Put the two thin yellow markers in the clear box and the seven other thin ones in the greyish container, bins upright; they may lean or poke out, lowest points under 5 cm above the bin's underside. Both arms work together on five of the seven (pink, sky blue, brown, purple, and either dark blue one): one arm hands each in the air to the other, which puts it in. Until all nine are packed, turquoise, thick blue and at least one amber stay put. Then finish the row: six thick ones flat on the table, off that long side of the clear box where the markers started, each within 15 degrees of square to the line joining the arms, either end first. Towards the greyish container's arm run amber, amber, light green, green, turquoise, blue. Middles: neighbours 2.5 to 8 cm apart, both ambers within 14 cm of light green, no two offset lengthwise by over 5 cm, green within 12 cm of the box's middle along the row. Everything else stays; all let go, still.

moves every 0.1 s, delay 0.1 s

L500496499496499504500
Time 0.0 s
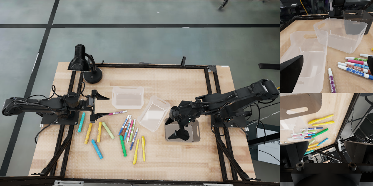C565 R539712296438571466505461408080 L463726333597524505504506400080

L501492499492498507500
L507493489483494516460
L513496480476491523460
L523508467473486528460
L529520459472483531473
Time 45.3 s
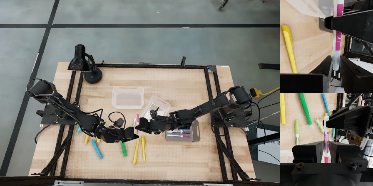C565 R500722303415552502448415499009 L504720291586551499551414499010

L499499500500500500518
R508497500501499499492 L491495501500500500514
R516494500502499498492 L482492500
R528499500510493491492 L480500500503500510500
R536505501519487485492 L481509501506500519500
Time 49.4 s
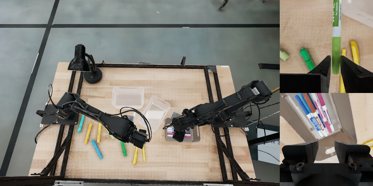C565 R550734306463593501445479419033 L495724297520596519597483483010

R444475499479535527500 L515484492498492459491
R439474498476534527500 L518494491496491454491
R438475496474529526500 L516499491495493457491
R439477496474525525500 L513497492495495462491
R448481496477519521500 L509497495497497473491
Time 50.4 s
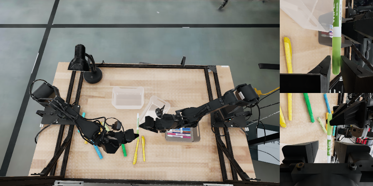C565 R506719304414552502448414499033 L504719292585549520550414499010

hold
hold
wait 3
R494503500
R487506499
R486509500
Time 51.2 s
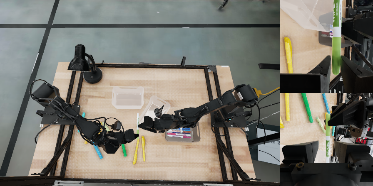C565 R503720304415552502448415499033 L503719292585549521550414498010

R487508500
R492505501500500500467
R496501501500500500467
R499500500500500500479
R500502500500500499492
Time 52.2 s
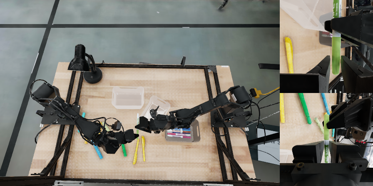C565 R500722304415552502448415499009 L503719292585549521550414498024

R516495500502499498492 L482492496
R528499500511493491492 L483500492499502510500
R536506501519487484492 L487510489499503520500
R546510501526480478492 L497526485499506533500
R552513501528475475492 L504540480499509543500
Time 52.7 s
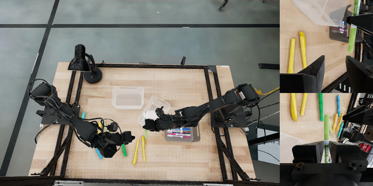C565 R515723304426568502435430472009 L498722288571568517570428496025

R554512501526471474492 L508544479497511547500
R555513502524469473492 L507545478495513547500
R555513501521466473492 L507539481494512540500
R555512500518464473492 L505533484494510533500
R553512501514464474492 L503526490496506519500
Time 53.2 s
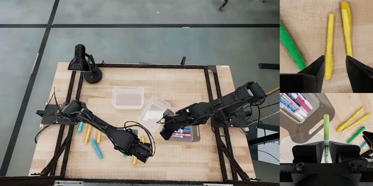C565 R545729304469595501451485414009 L501744278504600502598496483025

R552511502511464475492 L501521496498503509500
R545510501506469479492 L501512499
R537507501503474483492 L501503500
R524505501502483489492 L500500500
R515504501501489493492
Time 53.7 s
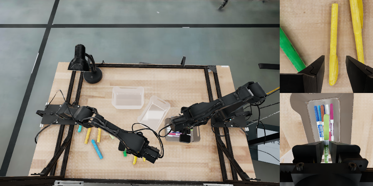C565 R563732304498600501491500400009 L502748277500600501598500481025

R507502500500495496492
R502501500
hold
hold
hold
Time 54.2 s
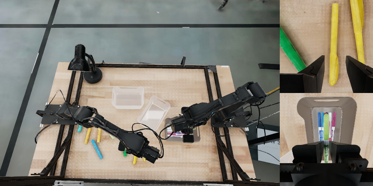C565 R565732305501600501495501400009 L502749277500600501598501481025

R500508500 L500508499
R500516500 L500516498
R500531499 L500519499
R499541499 L500518499
R499538499 L500513499
R500529500 L501510499
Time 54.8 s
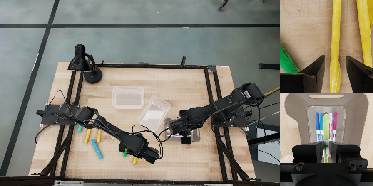C565 R564747304500600501495501400009 L501756277500600501598501481025

R500520500 L500505500500501500475
R501516501 L500501500500501499475
R500509500500500500516 L499500500500500500487
R500504500500500500516 L500499500500500500491
R501499500500500500513 L500490500500500499491
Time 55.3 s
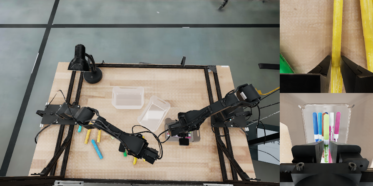C565 R564753304501600501495501400023 L501757277500600500598500481011

R501497501 L499483501500500498491
R500487500 L499461500498500496491
R500479500 L498446501497500495491
R503458500 L497440507497503495491
R505442500 L496445514498506495491
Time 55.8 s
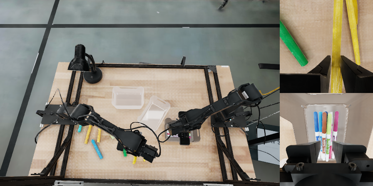C565 R564741304500600500495500400024 L501735278507600497597493479011

R505438501 L494467533501516497491
R505444501 L491486548503525499491
R504460500 L490501560505531500491
R503475500 L490504563505533500491
R502490500 L489505565505534501491
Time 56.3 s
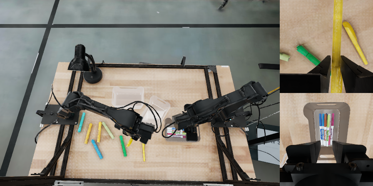C565 R566720304501600501495501400024 L497730300506600497581493442011

R501497500 L489504566505534501491
L489504565505534501491
L489504565504533501491
L489504564504533502491
L490504563504533502491
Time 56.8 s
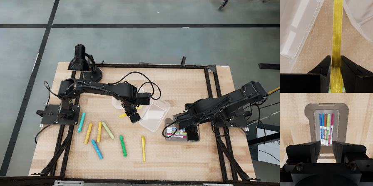C565 R566719304501600501495501400024 L490732336502600499530498405011

L492503553503528502491
L493502544502523502491
L495501529502515501491
L497500519501509500491
L499501508500504500491
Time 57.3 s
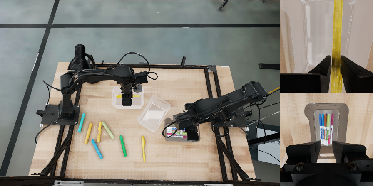C565 R566719304501600501495501400024 L487733352500600500500500400011

L500500503
hold
hold
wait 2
L501508499
L501516500
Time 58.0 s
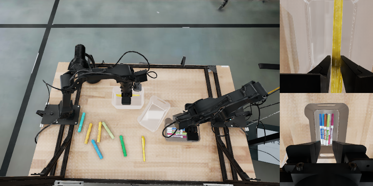C565 R566719304501600501495501400024 L487734353500600500499500400011

L502531500
L502541501
L501538500
L501528500
L502519500
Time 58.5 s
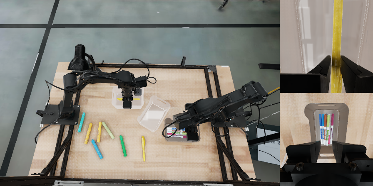C565 R566719304501600501495501400024 L487749353500600500499500400011

L501515500
L500508500500500500518
L500504500500500500518
L500499500501500500514
L500496500
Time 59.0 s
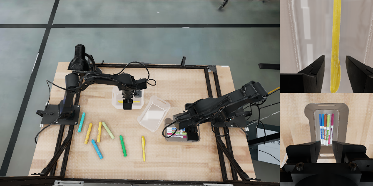C565 R566719304501600501495501400024 L487753352500600500498500400027

L500488500
L500480500
L499461499
L497446499
L497450487500507499495
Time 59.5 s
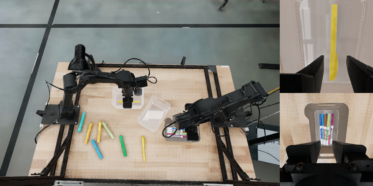C565 R566719304501600501495501400024 L487737352500600500498500400026

L498464476500514499495
L499489458501526499500
L500505446501534499500
L503515437501538499500
L507514436502538497500
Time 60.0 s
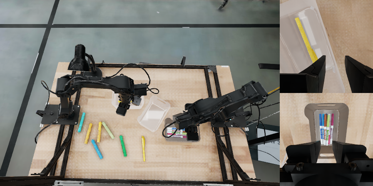C565 R566719304501600501495501400024 L486734331501600500455501411022

L513514436502538497500
L517514437503537498500
L524512440503535498500
L529511440503534498500
L531510443503532498500
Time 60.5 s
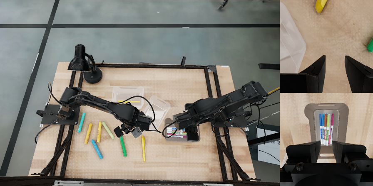C565 R566719304501600501495501400024 L497741298506600501409506460022

L531510445503531498500
L527509455502526498500
L522509463502521499500
L513511479502512500500
L507513491501505500500
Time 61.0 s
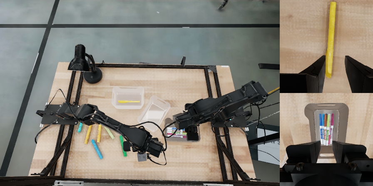C565 R566719304501600501495501400024 L507746281507600501400507495022

L503509499
L501503500
hold
hold
hold
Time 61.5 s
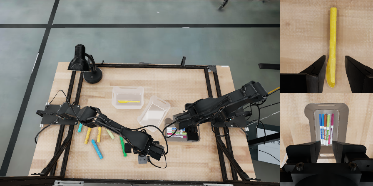C565 R566719304501600501495501400024 L508749281507600501400507495022

hold
L502503505
L503508509
L502511509
L501511505
L501513501
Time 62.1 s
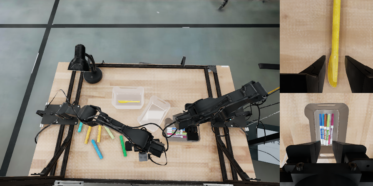C565 R566719304501600501495501400024 L508753284507600501400508495022

L503515500
L502514500
L501511501
L500504501500499500478
L499501499500499500478
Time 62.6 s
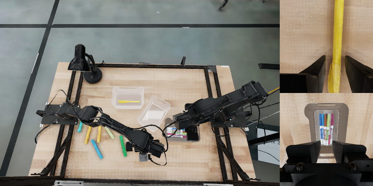C565 R566719304501600501495501400024 L509758284508600501400508495011

L500500500500500500489
L500500501500500500491
L499492501500500500491
L499483500500500499491
L499463500499500496491
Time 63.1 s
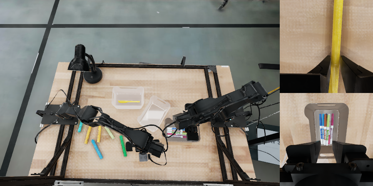C565 R566719304501600501495501400024 L509755284508600501400508494011

L498447501497500495491
L497442507497497495491
L494445512497494496491
L489466528496484499491
L485485542495475502491
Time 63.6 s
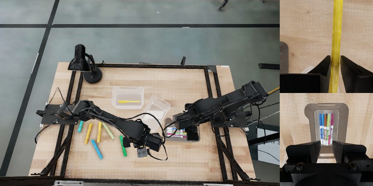C565 R566719304501600501495501400024 L507730288516599498402515485011

L481500555495467505491
L479504560495464505491
L478505561495463505491
L478505561496463506491
L479505561497463506491
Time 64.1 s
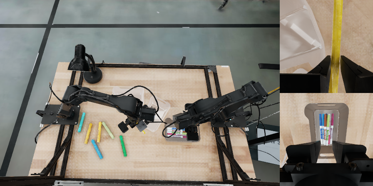C565 R566719304501600501495501400024 L496731320508600499434504425011

L479505562497462505490
L479504560498463505490
L479504558499465505490
L483503547499471504490
L486503539500476503490
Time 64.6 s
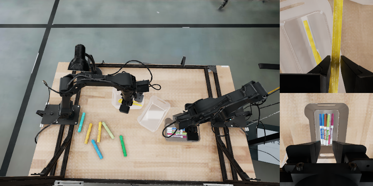C565 R566719304501600501495501400024 L488732345501600499483499401011

L491502525500484502490
L494501516500490501490
L497501507500496500490
L499501502
hold
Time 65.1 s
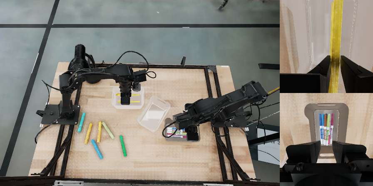C565 R566719304501600501495501400024 L486733353500600500499500400011

hold
hold
hold
L501508500
L501516500
L500531500
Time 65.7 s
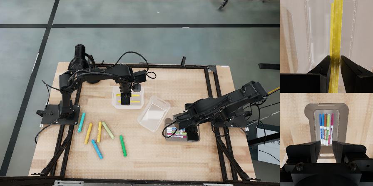C565 R566719304501600501495501400024 L486735352500600500499500400011

L501541500
L501538500
L501529501
L502520501
L501516500
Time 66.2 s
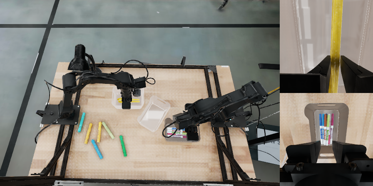C565 R566719304501600501495501400024 L486751352500600500499500400011

L500509500500500501517
L499504500499500501517
L499499500499500500514
L500497499
L500487500
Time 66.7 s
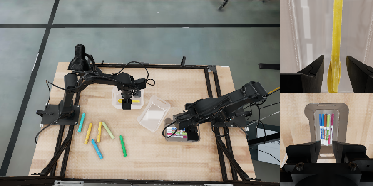C565 R566719304501600501495501400024 L486752353500600500499500400026

L498479500
L495462493501503500500
L489452486500507501500
L479461467500518500500
L469479452500527500500
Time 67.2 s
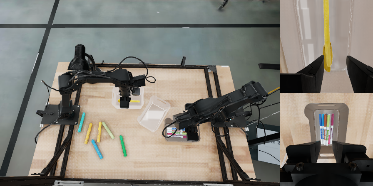C565 R566719304501600501495501400024 L480734344499600500483500402026

L465491442501533500500
L464493441501533500500
L463493441500534500500
L463493441500534500500
L468504449500529501500
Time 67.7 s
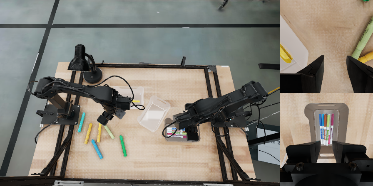C565 R566719304501600501495501400024 L463730318500600500435500424026

L475515459501523500500
L487534476500513500500
L496547488500506500500
L500541498
L500526500
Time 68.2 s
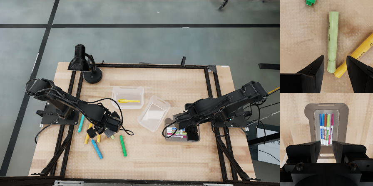C565 R566719304501600501495501400024 L457746306500600500420500440026

L500511500
L499504501
hold
hold
L500508502
L500515504500501501500
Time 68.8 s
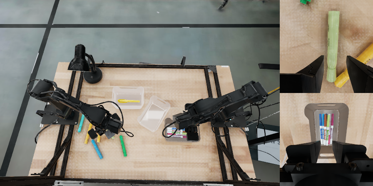C565 R566719304501600501495501400024 L456749307500600500420500440026

L500519503
L501519501
L500515500
L500511500
L500505500500500500474
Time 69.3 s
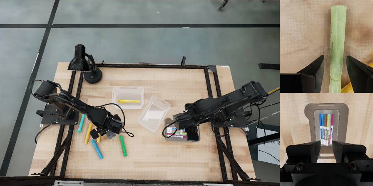C565 R566719304501600501495501400024 L457757308499600500419499441026

L500501500500500500474
L499499500500500500485
L500500500500500500486
L499493500500501500486
L499485500
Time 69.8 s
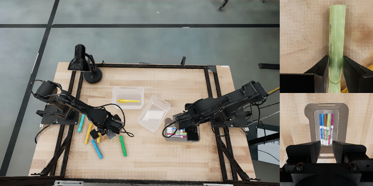C565 R566719304501600501495501400024 L457756308500600500419500441016

L500479494500508500490
L500478489501516500490
L501485480501529499490
L501493475501536499490
L502498477500535500490
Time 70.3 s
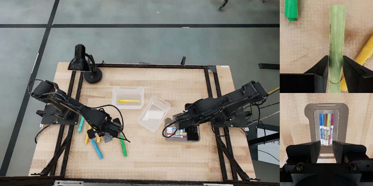C565 R566719304501600501495501400024 L457748301500600500404500473016

L502499480500530500490
L501504488500517500490
L500509493501509500490
L500508499
L500503500
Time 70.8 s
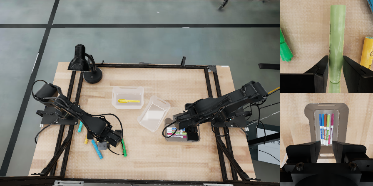C565 R566719304501600501495501400024 L457750296499600501400499502016

hold
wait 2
L500507500
L500515500
L500518500
L500516500
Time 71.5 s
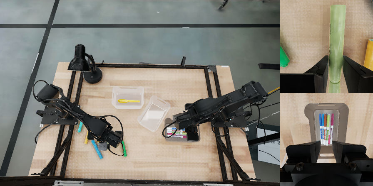C565 R566719304501600501495501400024 L457755296499600501400499502016

L500510500500499500515
L500504500500499500515
L500499500500500500512
L500497500
L499489500
